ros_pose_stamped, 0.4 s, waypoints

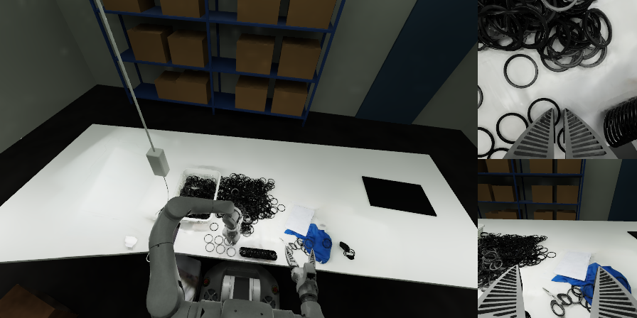R 355 -262 228, 93 -1 -37, -1 -100 1, 119. L 433 87 15, 0 0 -100, -41 -91 0, 14. Camera -51 35 1280, 68 5 -73, 10 -99 3
right_pose: {position: {x: 0.3549, y: -0.2619, z: 0.2276}, orientation: {x: 0.828, y: -0.003, z: 0.561, w: 0.005}}
right_gripper: {position: 0.1188}
left_pose: {position: {x: 0.4334, y: 0.0866, z: 0.0145}, orientation: {x: 0.977, y: -0.211, z: 0.000, w: 0.001}}
left_gripper: {position: 0.0145}

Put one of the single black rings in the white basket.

left_pose: {position: {x: 0.4337, y: 0.0860, z: 0.0141}, orientation: {x: 0.977, y: -0.211, z: 0.000, w: 0.000}}
left_gripper: {position: 0.0000}
